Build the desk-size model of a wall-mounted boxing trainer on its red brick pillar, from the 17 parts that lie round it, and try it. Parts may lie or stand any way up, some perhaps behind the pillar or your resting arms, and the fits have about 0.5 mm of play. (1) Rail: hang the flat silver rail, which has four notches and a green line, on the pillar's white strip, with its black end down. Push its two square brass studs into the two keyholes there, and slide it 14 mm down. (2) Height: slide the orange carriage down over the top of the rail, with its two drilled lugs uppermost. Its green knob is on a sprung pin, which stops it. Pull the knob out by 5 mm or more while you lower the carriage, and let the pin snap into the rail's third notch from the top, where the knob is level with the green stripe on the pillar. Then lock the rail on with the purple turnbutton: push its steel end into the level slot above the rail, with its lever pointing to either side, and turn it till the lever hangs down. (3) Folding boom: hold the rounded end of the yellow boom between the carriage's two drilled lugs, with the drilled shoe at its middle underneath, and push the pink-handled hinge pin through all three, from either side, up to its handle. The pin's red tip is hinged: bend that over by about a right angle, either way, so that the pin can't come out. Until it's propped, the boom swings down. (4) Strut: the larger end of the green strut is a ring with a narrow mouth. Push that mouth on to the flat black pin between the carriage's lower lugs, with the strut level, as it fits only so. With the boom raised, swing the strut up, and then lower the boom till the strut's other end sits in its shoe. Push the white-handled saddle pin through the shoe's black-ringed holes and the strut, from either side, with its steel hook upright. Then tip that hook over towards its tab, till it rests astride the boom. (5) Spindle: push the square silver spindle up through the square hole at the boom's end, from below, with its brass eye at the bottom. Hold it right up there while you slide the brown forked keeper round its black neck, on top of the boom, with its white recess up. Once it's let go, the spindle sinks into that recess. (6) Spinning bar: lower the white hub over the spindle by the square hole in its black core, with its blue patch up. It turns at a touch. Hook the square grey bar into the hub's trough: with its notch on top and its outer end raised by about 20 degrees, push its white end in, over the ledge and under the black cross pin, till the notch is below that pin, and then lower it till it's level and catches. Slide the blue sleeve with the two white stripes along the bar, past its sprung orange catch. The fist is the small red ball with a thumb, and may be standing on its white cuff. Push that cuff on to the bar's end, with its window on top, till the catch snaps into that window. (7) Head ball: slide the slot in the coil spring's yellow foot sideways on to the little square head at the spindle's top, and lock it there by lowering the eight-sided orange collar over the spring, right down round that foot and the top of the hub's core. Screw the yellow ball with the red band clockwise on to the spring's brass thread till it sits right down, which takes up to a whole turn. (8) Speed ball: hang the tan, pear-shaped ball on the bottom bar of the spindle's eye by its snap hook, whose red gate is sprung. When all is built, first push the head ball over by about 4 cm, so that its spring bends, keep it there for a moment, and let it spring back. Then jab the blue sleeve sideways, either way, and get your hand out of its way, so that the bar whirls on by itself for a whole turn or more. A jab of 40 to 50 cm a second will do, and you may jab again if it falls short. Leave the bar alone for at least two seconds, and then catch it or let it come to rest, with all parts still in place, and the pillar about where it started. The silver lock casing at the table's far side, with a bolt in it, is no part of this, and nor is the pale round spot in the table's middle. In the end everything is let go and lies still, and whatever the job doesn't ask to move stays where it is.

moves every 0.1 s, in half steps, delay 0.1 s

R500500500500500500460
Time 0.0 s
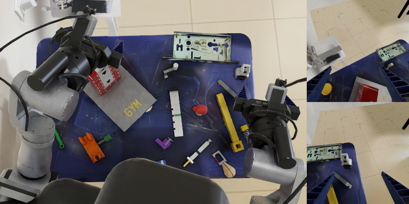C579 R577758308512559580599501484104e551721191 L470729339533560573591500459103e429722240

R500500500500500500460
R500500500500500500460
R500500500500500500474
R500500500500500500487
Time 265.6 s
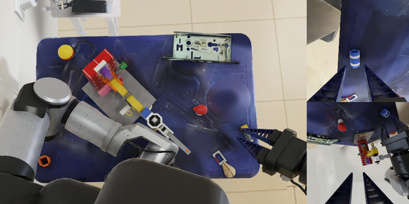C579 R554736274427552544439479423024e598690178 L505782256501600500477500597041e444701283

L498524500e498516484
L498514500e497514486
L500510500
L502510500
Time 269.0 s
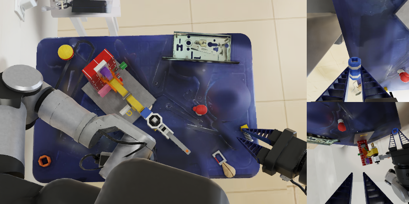C579 R554736274427552544439479423024e598690178 L500765253511599494516504599023e433694289

L568428482502534489490
L576428485506534492490e586480509
L580430490507534496490e597472504
L575444497509530502490
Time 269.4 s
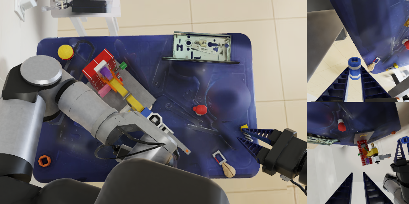C579 R554736274427552544439479423024e598690178 L513751249514599492542501591024e447688292

L563462508511526504490
L547476508507518505490
L536486514508516506490e553448500
L533490517508518508490e551442501
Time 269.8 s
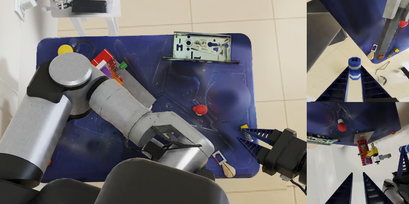C579 R554736274427552544439479423024e598690178 L525744250509599495557498582024e463681291

L529494520508514508490
L521496512506508507490
L507498513503506505490
L499500515503506503490e506468507
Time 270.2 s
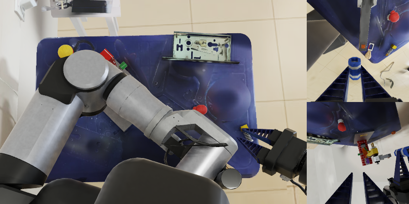C579 R554736274427552544439479423024e598690178 L529742253504600499565498576024e470673291

L497500515e502466508
L498500517502504502490
L497502513503504503490
L497500513
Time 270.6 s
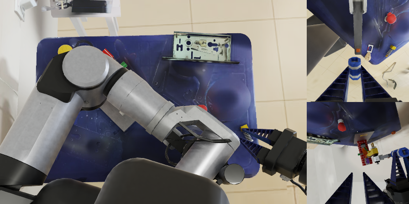C579 R554736274427552544439479423024e598690178 L529742256502600501568498574024e471669292

L496500511500504502490
L498500509e501482504
Le504484501
hold
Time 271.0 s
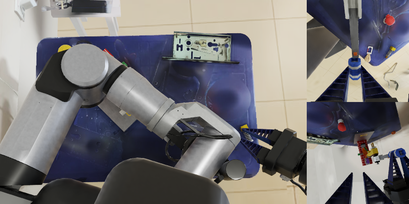C579 R554736274427552544439479423024e598690178 L528742257501600501569499572024e471667292

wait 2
L500502502
L499502504500498502490
L497502507
L495500505
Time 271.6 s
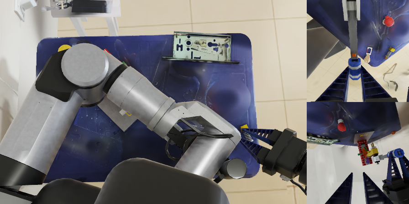C579 R554736274427552544439479423024e598690178 L528743258500600501569499573024e471666293

L493500506
L495500503
L493500504
L491500504
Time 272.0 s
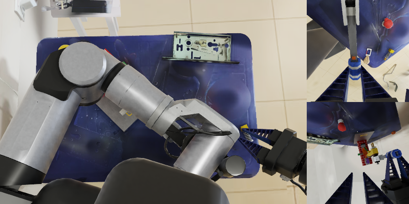C579 R554736274427552544439479423024e598690178 L527742259500600502568499573024e470666293

L491502504e491488506
L491502504e491486506
L493500506
L493500506
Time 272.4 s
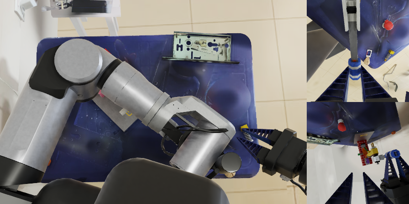C579 R554736274427552544439479423024e598690178 L526743260500600501568499573024e468664294

L492500508
L490500509
L487502507
L489502507
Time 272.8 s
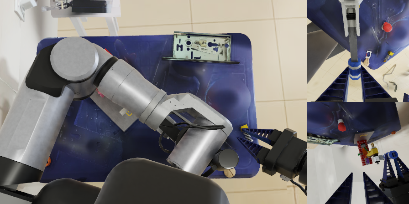C579 R554736274427552544439479423024e598690178 L525742262500600501568499573024e466664295

L491502506
L491500506
L489500507
L489500507
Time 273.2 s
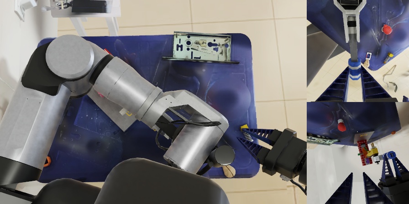C579 R554736274427552544439479423024e598690178 L523742264500600502568499573024e464664296

L491502506
L491502506
L489500507
L489500507
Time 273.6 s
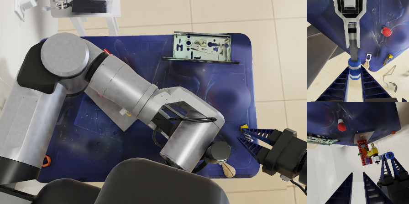C579 R554736274427552544439479423024e598690178 L521742265500600501568499573024e462664297

L490502509
L491502506
L489500507
L490500509
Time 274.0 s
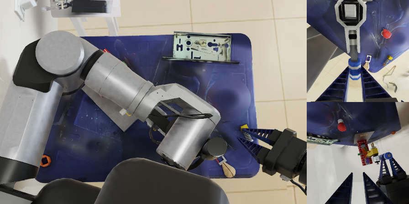C579 R554736274427552544439479423024e598690178 L520742267500600501568499573024e460663297

L490502509
L490502509
L491500506
L491500506
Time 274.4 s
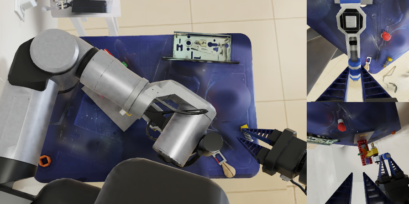C579 R554736274427552544439479423024e598690178 L518742268500600501568499573024e458663298

L491500506
L491500506
L495500503
L497500503
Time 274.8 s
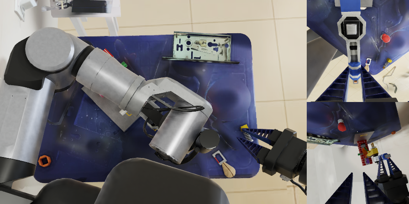C579 R554736274427552544439479423024e598690178 L516742270500600501568499573024e456663299

L497500503
L495500503
L495500503
L497502503
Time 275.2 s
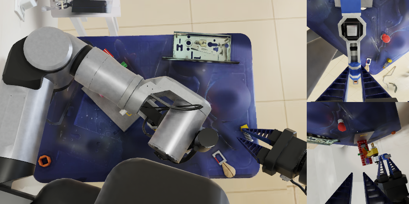C579 R554736274427552544439479423024e598690178 L516742270500600501569499573024e456663299

L497502503
L497502503
L497502503
L500500500
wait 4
R493512504501496496524 L500500500500500500514
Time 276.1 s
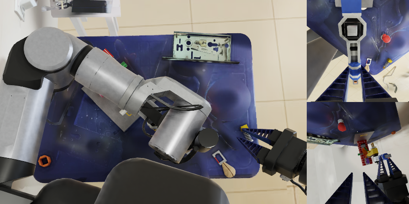C579 R554736274427552544439479423024e598690179 L516742270500600501569499573024e456663299

R488524509502490489524 L500500500500500500509
R480540519502484483512 L500492500500500498506
R473550527501478477500 L502486498
R472548529501476475500 L500458498
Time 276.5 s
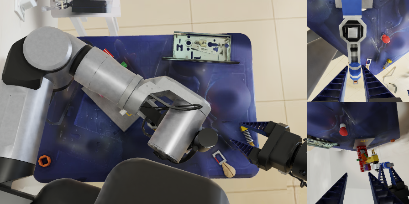C579 R551742277429559538445486418047e599692184 L516742270500600501568499573032e455662299

R474544529499476476500 L498434500499504496500
R483526516499486486500 L502454502
R484524518499486486500 L489466507497512488500
R483538522497478478500 L474458510496522481500
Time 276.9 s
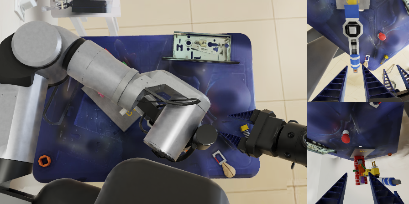C579 R547750281434570528455493411047e600693197 L515732270503600501571497571032e451658300

R478536530497476476500 L468454513496526474500
R480538529496478474500 L467458510496526474500e398504501
R480538529496476472500 L468458511499524476500e400504492
R482538529496476472500 L470456511498524474500
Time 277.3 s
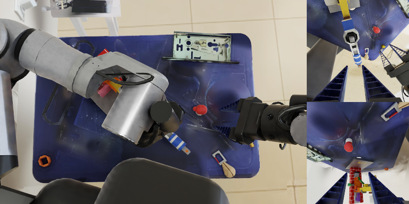C579 R544759287445582515470498405047e599694212 L508723274519598497581486556032e432656301

R486534528497480476500 L472460511501522475500
R488530521497484480500 L476468510502518481500
R491524516498488482500 L481474506501514485500
R494514510498494490500 L490484502500506490500
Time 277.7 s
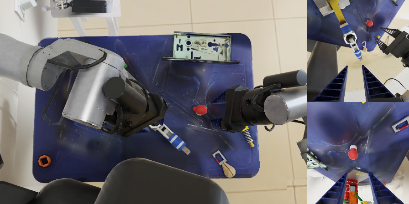C579 R541765292459591507483500401047e594695225 L502716277533594493586472543032e414654297

R495512507498494492500 L492488502500506492500
R497516507500494490500 L490486502500508492500
R494514508500494492500 L491486504500506492500
R497512507499494494500 L494488501500506492500
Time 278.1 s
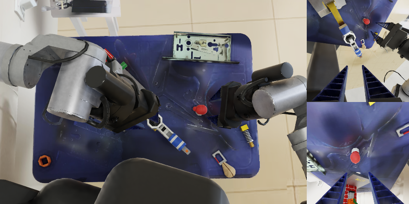C579 R541768294465594505488501401047e591695230 L500713278538592492586467538032e407653294

R497510507499496494500 L496490501501506494500
R497510505499496494500 L494490501501504494500
R497510503499496494500 L494490501501504494500
R499510506501496494500 L494490501501504494500
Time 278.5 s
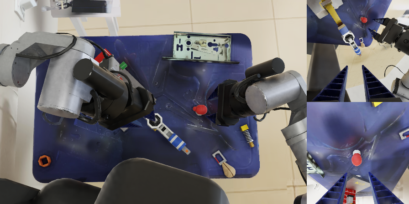C579 R540770296469595503491500400047e589695233 L498711278542590491586463535032e403653292

R497506503 L498492500
hold
hold
hold
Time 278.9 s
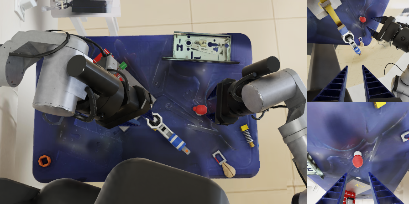C579 R540771296471596503492501400047e588695235 L498710279544589491586461534032e401652291

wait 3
R496514501500496498500
R492528502498494498500
R490536502498494500500
R492534502
R494530499498498500500
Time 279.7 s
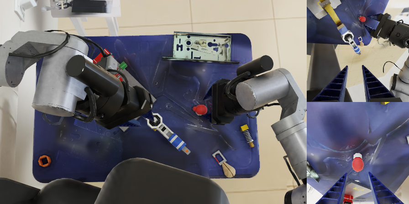C579 R538777297471596502496500400047e585697236 L498710278544589491586461533032e401652291

R496524499
R500514500
R498510500
R498512500
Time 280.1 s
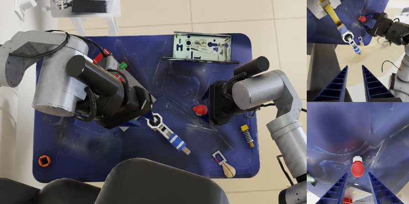C579 R537781297471596501497500400047e583698237 L498710278544589491586461533032e401652291

R498514498
R498516498
R498516498
R500512498
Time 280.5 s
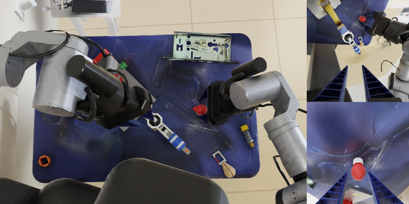C579 R536783297471596501497500400047e582699238 L498710278544589491586461533032e401652291

R502508498
R502504498
hold
hold
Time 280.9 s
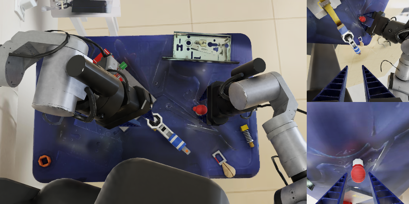C579 R536784297471596501497500400047e581699238 L498710278544589491586461533032e401652291

R502502500500498500460
R502502500500498500460
R500500500500500500469
R498500500500500500472
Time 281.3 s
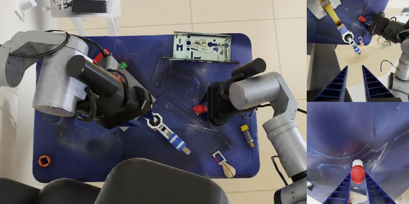C579 R536785297471596500498500400030e581699238 L498710278544589491586461533032e401652291

R498500500500500500472
R498500500500500500472
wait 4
R500486500
R500472500
R502448489499504504490
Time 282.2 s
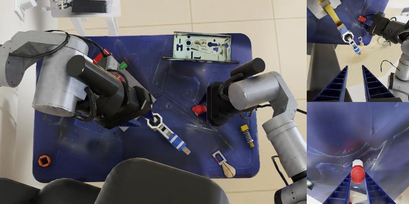C579 R536783296472596500498499400030e582699237 L498710278544589491586461533032e401652291

R501432477496510511490
R501440461494518520490
R499452451491524525490
R501460449489524525490
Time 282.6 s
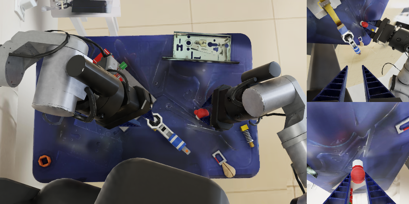C579 R536771290462592500488494401030e589697230 L498710278544589491586461533032e401652291

R500462455490524527490
R501468461490524527490
R502470465489524525490
R503472469490524527490
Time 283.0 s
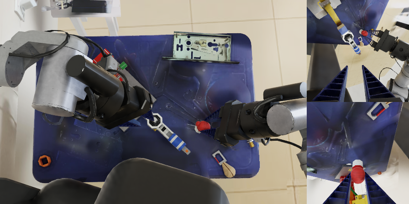C579 R535764280444583500473482405030e595698217 L498710278544589491586461533032e401652291

R504474470490524527490
R504478472489526525490
R501478475490526527490
R503482477490524527490
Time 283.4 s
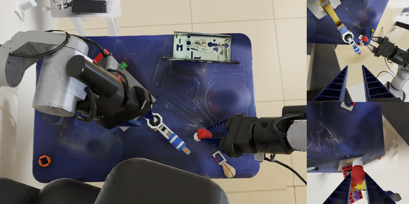C579 R534758274429570506461468413030e596699205 L498710278544589491586461533032e401652291

R505484478489524525490
R504484481489526525490
R502484481490524527490
R502486481490524527490
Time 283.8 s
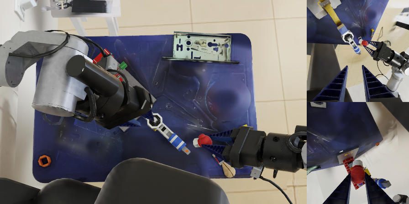C579 R534755270418555514455453424030e595700195 L498710278544589491586461533032e401652291

R504486481487526525490
R504486481489526525490
R502486483490524527490e468514452
R500488484490524527490e467514454
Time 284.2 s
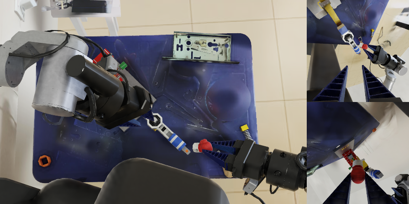C579 R534751266412540526453438437030e590702185 L498710278544589491586461533032e401652291

R503488485487526525490
R504488483487526525490
R502486483489526525490
R501488485489526525490
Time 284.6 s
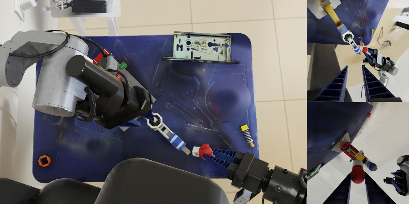C579 R534749262412525539457424451030e584704175 L498710278544589491586461533032e401652291

R501486485489526525490
R503488485487526525490
R503488485487526525490
R501488485489526525490
